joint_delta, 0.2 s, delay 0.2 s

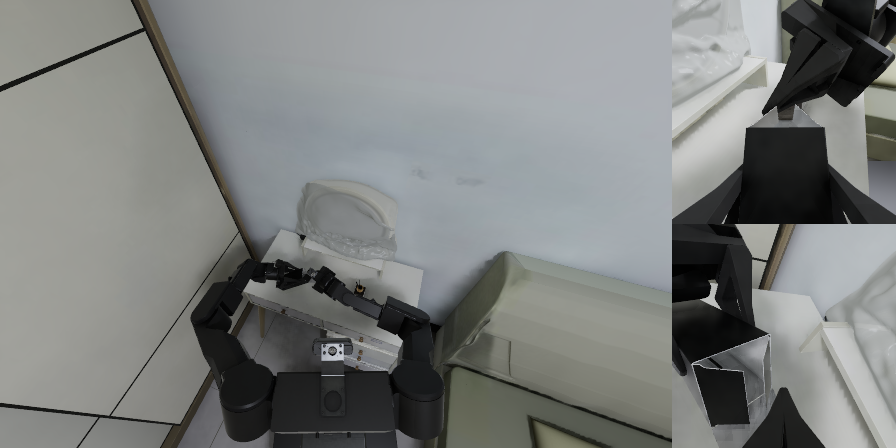R joints -45 15 70 -90 -24 -12 35, 504 92 155, 69 61 -40, 72 -58 37, 0. L joints 57 -36 -66 52 22 -71 35, 493 157 144, 1 -97 -23, -100 -1 0, 50. Camera -78 -11 1206, 63 0 -78, -1 -100 -1

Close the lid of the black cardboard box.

R503471512515516490500500 L501501500501502501494497
